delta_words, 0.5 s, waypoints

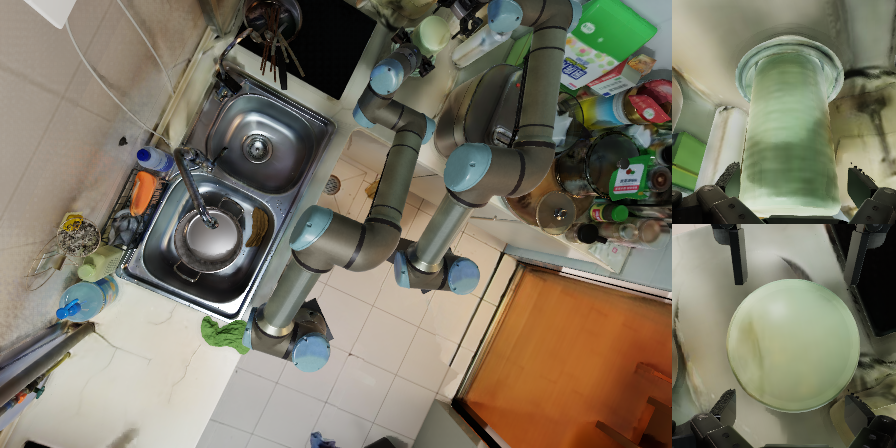R 557 1163 515, -12 98 -13, -69 1 72, 88. L 481 1162 447, 56 64 53, -69 0 73, 87. Camera 1555, 19 98 -7, 98 -19 0

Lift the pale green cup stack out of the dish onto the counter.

R left 6 down 11 near 5 tipaway 0 L right 9 down 13 away 9 tipaway 0 open 1
